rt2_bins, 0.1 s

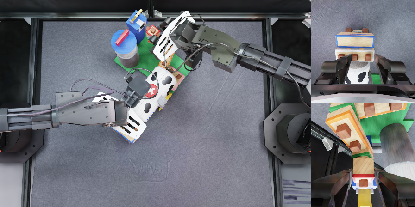R 307 -4 142, 38 51 -77, -79 61 1, 31. L 43 91 134, 0 0 -100, 58 81 0, 54. Camera 2 -9 844, 12 0 -99, 0 -100 0

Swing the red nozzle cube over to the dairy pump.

0 128 128 128 128 128 128 255 128 128 135 128 128 128 0
